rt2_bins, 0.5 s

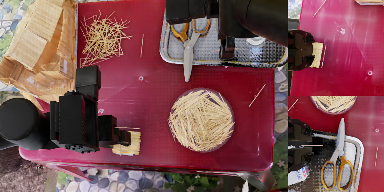R 512 -133 37, -1 16 -99, 100 10 0, 15. L 279 112 18, 1 0 -100, 15 -99 0, 0. Camera 151 -197 875, 26 27 -93, 8 -96 -26

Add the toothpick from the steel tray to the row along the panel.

0 128 128 128 128 128 128 211 134 126 135 128 129 60 255
